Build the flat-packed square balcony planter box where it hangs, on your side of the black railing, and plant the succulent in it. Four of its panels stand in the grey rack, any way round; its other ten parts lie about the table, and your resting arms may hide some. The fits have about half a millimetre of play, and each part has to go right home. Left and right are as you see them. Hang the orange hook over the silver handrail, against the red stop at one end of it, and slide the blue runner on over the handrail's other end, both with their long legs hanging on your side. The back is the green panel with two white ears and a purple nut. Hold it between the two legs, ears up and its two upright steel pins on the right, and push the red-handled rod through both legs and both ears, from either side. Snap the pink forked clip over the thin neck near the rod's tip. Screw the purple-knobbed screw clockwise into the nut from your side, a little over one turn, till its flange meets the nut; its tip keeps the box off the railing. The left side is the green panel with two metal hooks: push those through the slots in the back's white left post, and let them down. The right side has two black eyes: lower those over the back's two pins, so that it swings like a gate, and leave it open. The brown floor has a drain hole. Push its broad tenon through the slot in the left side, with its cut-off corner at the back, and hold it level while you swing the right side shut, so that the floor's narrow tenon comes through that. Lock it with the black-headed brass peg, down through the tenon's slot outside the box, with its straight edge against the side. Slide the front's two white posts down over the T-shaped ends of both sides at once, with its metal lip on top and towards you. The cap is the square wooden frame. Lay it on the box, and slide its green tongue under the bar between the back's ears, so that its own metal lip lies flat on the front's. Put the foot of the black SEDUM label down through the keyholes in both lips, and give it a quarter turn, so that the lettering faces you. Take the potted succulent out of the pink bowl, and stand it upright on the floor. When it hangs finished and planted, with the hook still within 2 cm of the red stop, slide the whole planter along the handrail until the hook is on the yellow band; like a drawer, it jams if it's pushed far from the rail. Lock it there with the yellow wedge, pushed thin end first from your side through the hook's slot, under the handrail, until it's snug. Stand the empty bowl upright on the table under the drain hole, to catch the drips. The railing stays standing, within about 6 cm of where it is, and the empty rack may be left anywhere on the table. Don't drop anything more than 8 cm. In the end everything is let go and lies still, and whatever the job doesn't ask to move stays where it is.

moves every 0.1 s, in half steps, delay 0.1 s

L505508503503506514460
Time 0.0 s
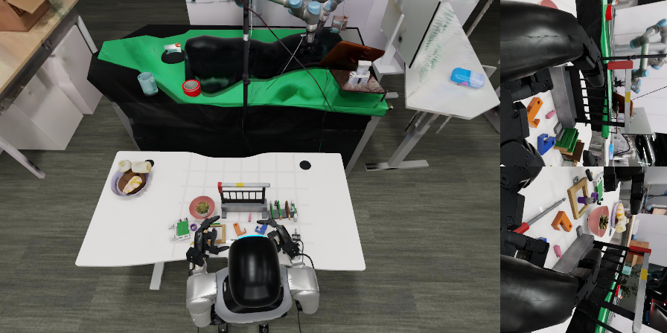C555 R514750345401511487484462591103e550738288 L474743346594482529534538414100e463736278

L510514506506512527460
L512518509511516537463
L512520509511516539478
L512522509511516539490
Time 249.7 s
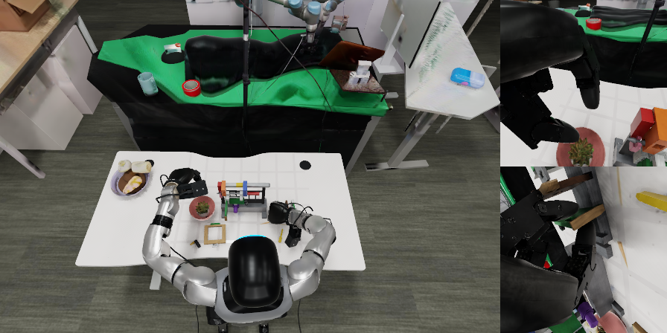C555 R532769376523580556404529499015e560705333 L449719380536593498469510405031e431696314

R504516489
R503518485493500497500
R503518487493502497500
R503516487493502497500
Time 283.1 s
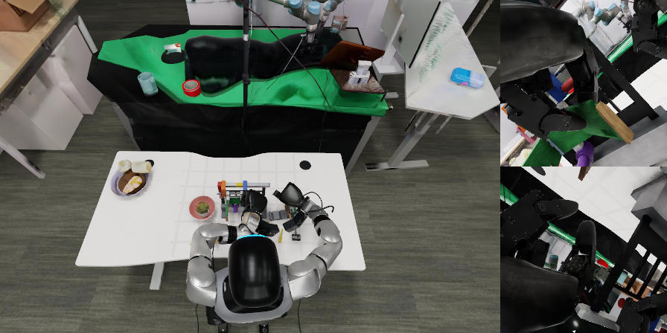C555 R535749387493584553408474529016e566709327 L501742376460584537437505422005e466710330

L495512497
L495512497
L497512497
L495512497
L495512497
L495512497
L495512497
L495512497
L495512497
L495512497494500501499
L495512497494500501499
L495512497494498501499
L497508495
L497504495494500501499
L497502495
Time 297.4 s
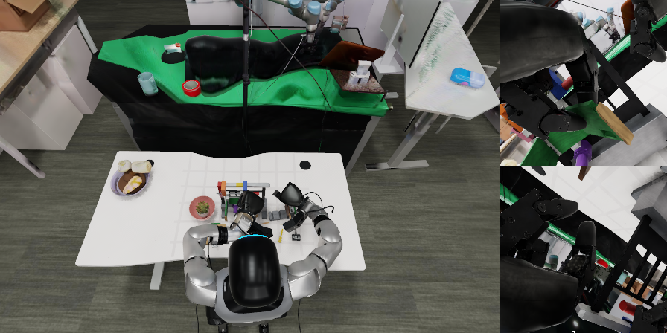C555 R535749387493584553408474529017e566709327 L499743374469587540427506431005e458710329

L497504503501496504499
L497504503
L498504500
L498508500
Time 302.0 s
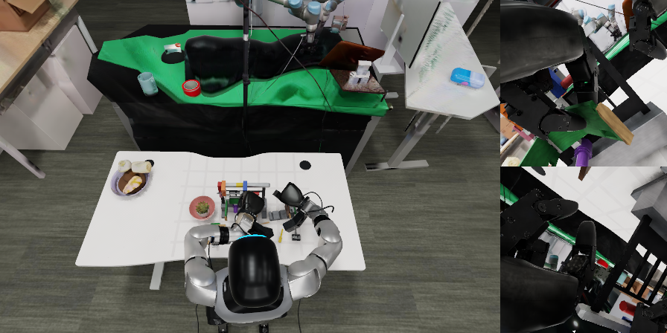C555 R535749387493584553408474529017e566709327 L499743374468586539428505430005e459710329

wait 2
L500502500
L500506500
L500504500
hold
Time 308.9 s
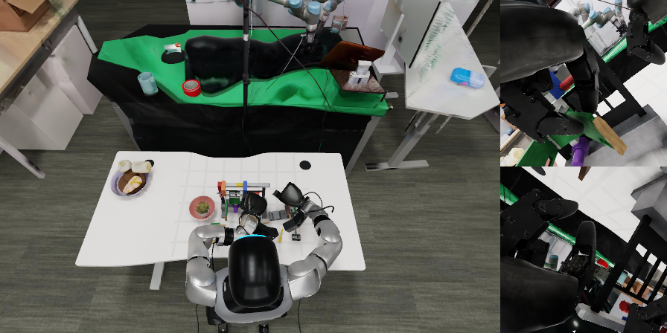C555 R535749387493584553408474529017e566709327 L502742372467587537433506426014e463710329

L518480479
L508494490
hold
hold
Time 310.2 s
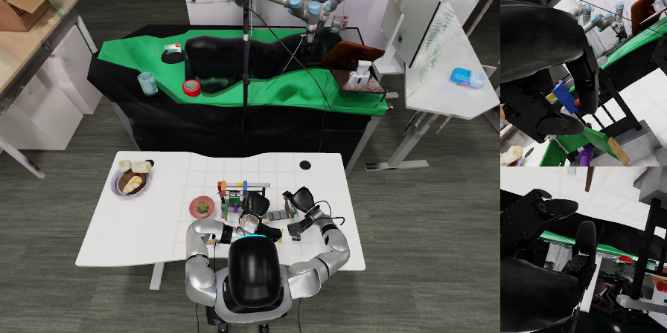C555 R543747382476583551427450547017e572711319 L505732366475591534433509427014e462704332

R516484482500518543500
R516484482502520543500
R517482484503522540500
R517482486503522540500
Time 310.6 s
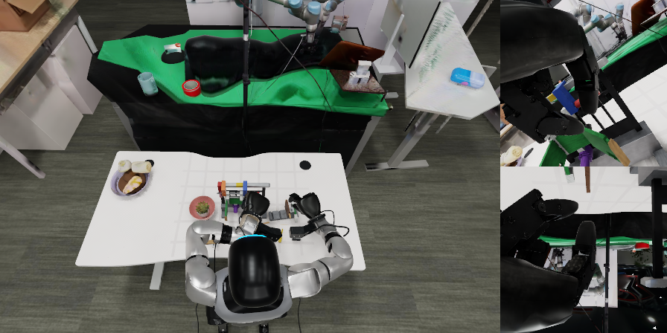C555 R546745379462576554448435555017e574713314 L505731366475591534433510427014e461705331

R520482489505524540500
R521482491507524539500
R519482492507524539500
R519484494507524539500
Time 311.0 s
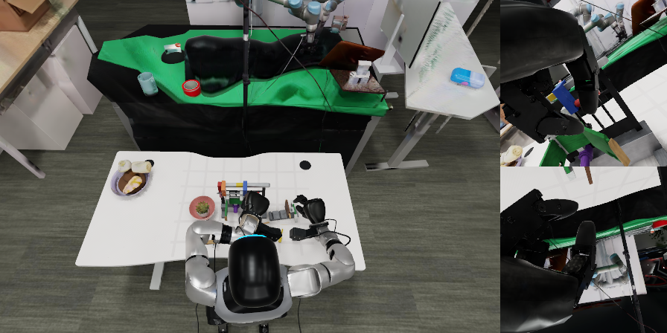C555 R550743376454564561472424559017e575715310 L504732366475591534433509426014e461705331

R521484495507526537500
R521484495509526537500 Le499512496
R521486495509526537500 Le499512494
R523488495509526537500
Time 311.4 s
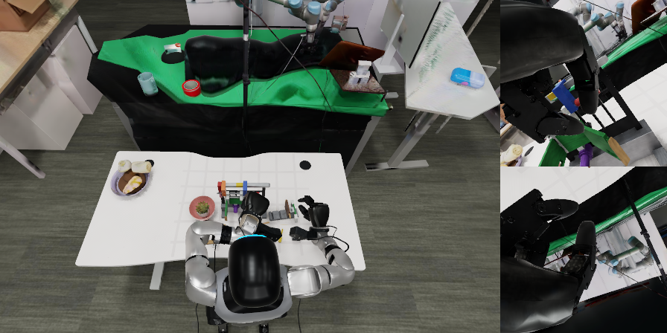C555 R554740375452549573503418557017e574718306 L504732366475591534433509426014e461706331

R523490495506526536500 L502496501
R523490495506526536500
R521494495504526536500e485526479
R523498495504526536500e481530480
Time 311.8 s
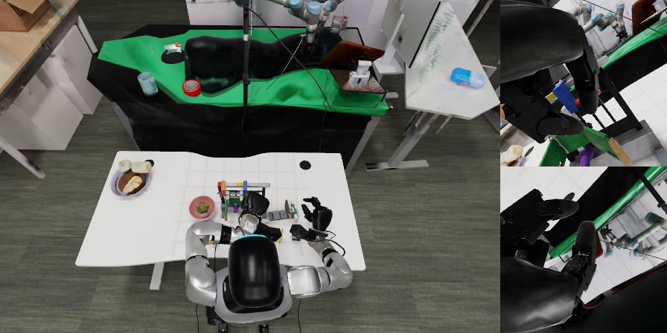C555 R558739375456536582529419551017e572722304 L504732366475591534433509426014e461706331

R521500495504526536500
R521500495506526534500
R517506492502526534500
R514512491500524535500
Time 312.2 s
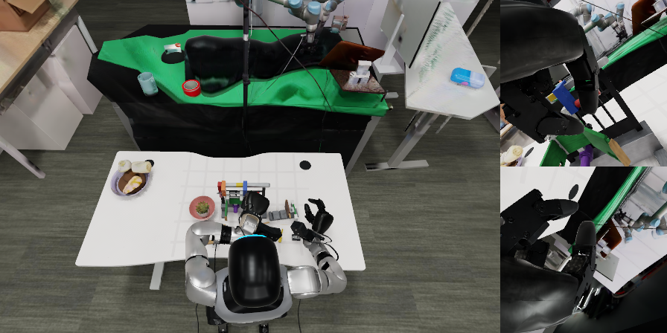C555 R561739375462526589551426543017e569726302 L504731366475591534433509426014e461706331

R508516492500524537500
R504520491498524537500e465530483
R497526488496522536500e461532482
R497526488494522534500
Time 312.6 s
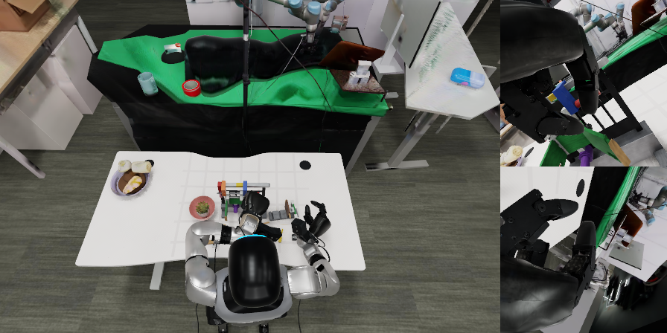C555 R563742374472518594573440533017e565730301 L504731366475591534433510426014e461706331

R488530491494520534500
R479536488490518537500
R468540487488516536500
R460540487488514536500e445524486
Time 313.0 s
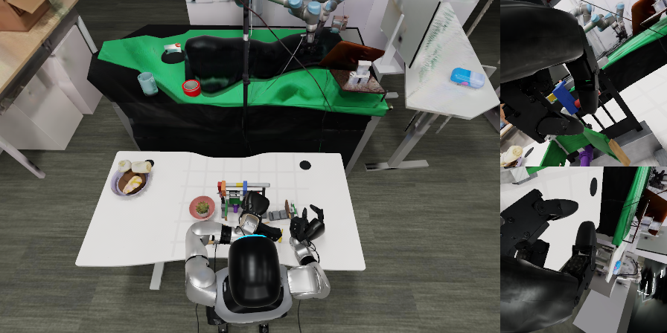C555 R562747372482518597589460524017e558734299 L504731366475591534433510426014e461706331

R450542487485512534500e437524486
R450534487486508528500
R459522491490504517500
R459518491491500514500
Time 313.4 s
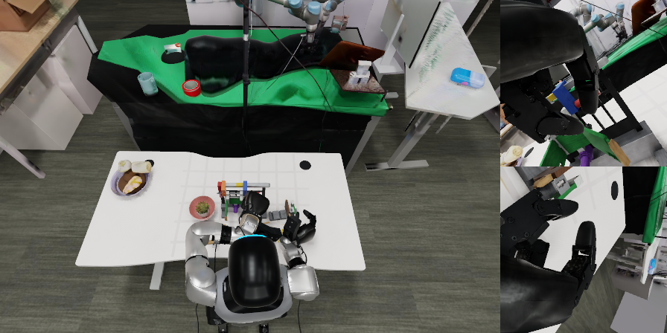C555 R555754371487523597597482517017e549738298 L504731366475591534433510426014e461706331

R461516491493498514500
R461512493494496512500e462506486
R464510494496496509500e460506487
R470506495497496503500
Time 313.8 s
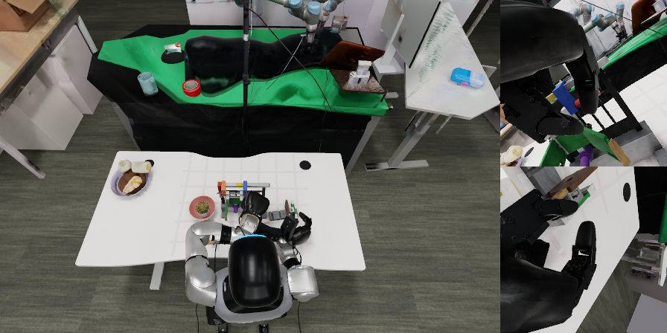C555 R551758369487526596599493515017e545738297 L504732366475591534433509426014e461706331

R476500495498496500500
R470502495497494503500
R468502495497496505500
R472500496e482502494 Le500506498
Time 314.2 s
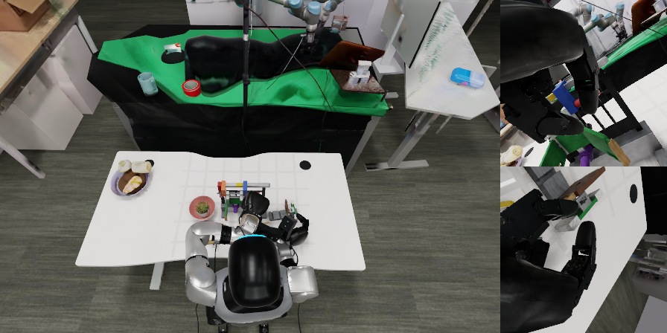C555 R549759369487529595599496514017e540739296 L504732366475591534433509426014e461707331

R477500497e482502492
R479496499502492500500
R479496499501492498500
R479496499501492498500
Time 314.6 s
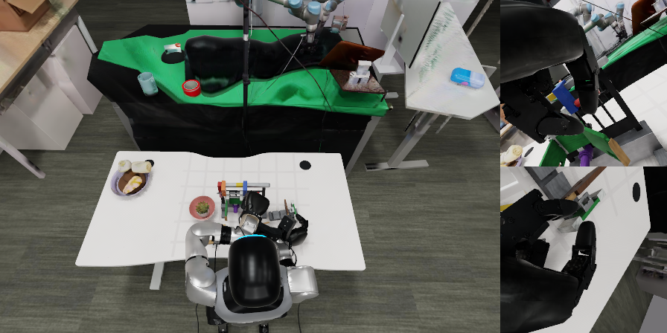C555 R549760369488529595599498513017e539739296 L504732366475591534433509426014e461707330

R479496499501492498500
R483496498501494498500
R485498499
R490498500
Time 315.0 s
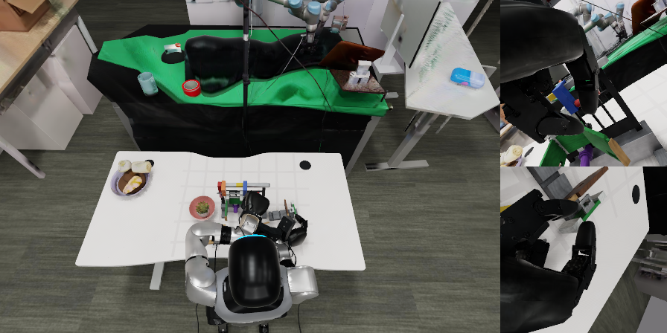C555 R547759368487529595599497515017e539739296 L504732366475591534433509426014e461707330

hold
hold
hold
hold
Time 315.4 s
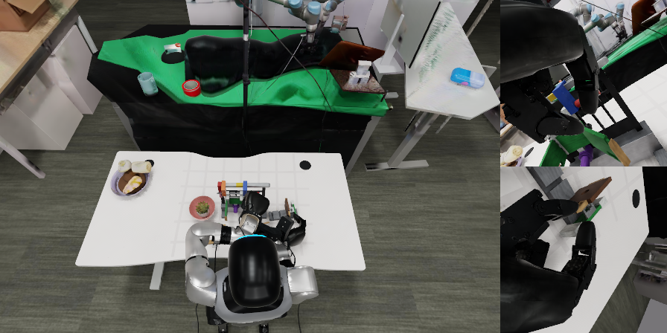C555 R546759369485529595599497516017e538739296 L504732366475591534433509426014e461707330

hold
hold
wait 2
R499502515500498502500
R500506527501496504500
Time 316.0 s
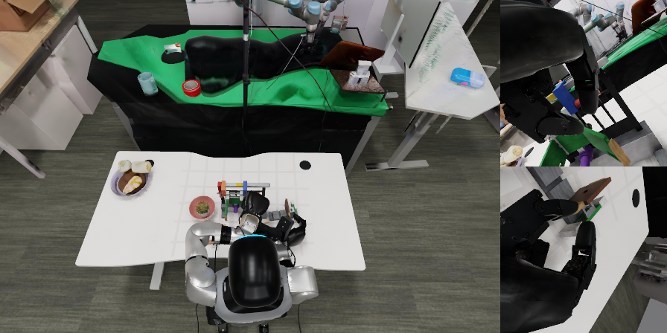C555 R546759369485529595599496516017e538739296 L504732366475591534433509426014e461707330

R500508525501496504500
R501512520
R500510518
R500510518
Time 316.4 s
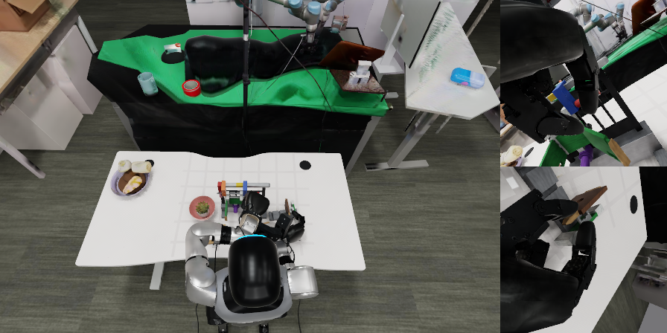C555 R545760374483527595598497519017e538738300 L504732366475591534433509426014e461707330

R501510512
R499508513
R499506515e487496513
R498506517e485496516
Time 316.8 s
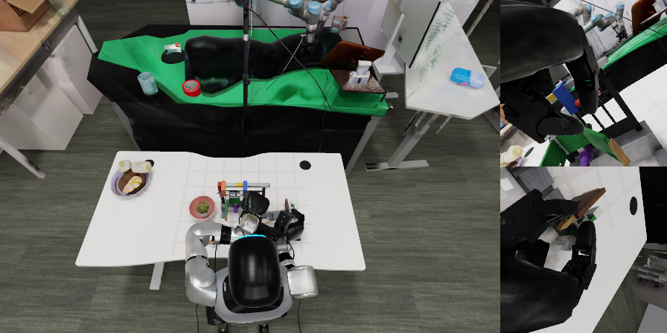C555 R545761376483528595598498519017e537738303 L504732366475591534433509426014e461707330

R501506512
R502502508
R501500504
R499498504
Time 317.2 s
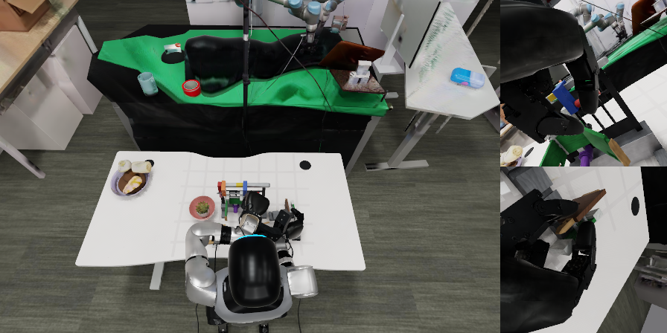C555 R545762377483528594598498518017e536737304 L504732366475591534433509426014e461707330

R499498504
R499498504
hold
hold
hold
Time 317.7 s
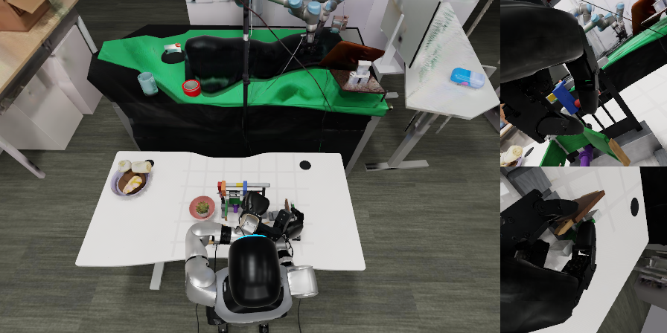C555 R545762377483528595598498518017e536737305 L504732366475591534433509426014e461707330

R500500500500498502485
R500500500500498502485
R500500500500500502492
hold
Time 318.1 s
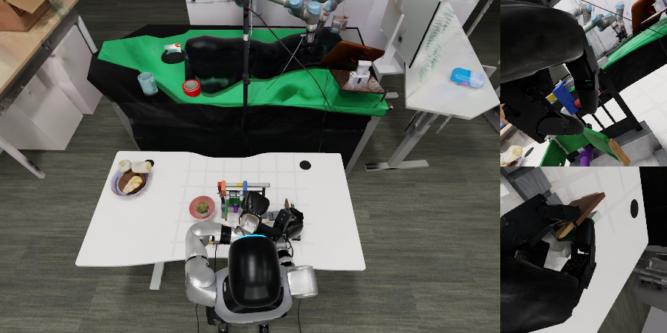C555 R545761377482527594598499520005e536737305 L504732366475591534433509426014e461707330

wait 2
R504494499
R506486499500504500499
R506470499
R506456499
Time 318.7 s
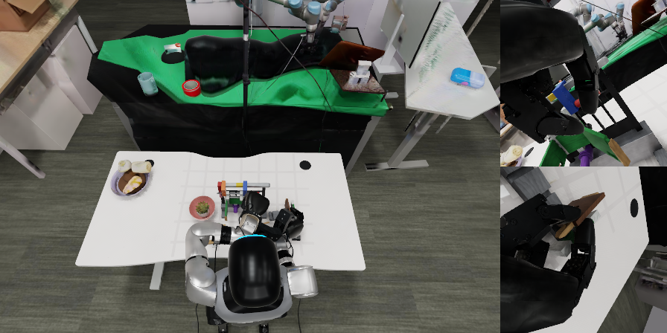C555 R545760377482528594598500519005e536738304 L504732366475591534433509426015e461707330

R504446499
R500442500
R494462501
R496482499
